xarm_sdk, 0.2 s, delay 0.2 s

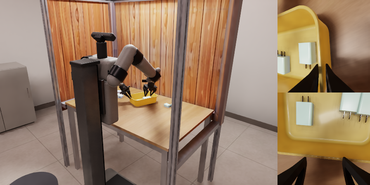R 509 54 95, -2 26 -97, 95 -30 -10, 55. L 430 188 60, 23 -56 -80, -80 36 -48, 10. Camera -803 -944 719, 72 60 -34, 64 -77 0
right.set_servo_cartesian([509.2, 53.9, 95.5, -173.9, -13.7, 70.7])
right.set_gripper_position(516)
left.set_servo_cartesian([430.0, 187.8, 60.1, -148.7, -21.2, -126.8])
left.set_gripper_position(99)

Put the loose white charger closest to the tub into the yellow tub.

right.set_servo_cartesian([544.5, -1.7, 104.8, -176.6, -21.2, 73.6])
right.set_gripper_position(529)
left.set_servo_cartesian([429.8, 187.9, 59.9, -148.7, -21.2, -126.8])
left.set_gripper_position(54)
